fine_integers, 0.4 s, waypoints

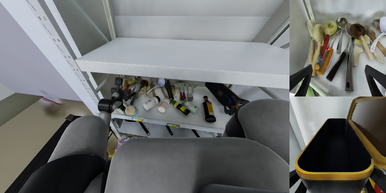R 444 -545 130, 100 7 1, 1 -4 -100, 78. L 523 205 158, 90 -14 -41, -14 -99 1, 89. Base. Camera 65 59 563, 70 -1 -72, -1 -100 0
44449,-54500,13030,-12639,11353,-11952,7802,52340,20521,15806,25586,-1792,16601,8930,0,0,0

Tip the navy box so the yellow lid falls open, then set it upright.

44127,-55036,12613,-14836,10250,-13767,3755,52343,20509,15802,25590,-1801,16587,8930,-1,-1,-5
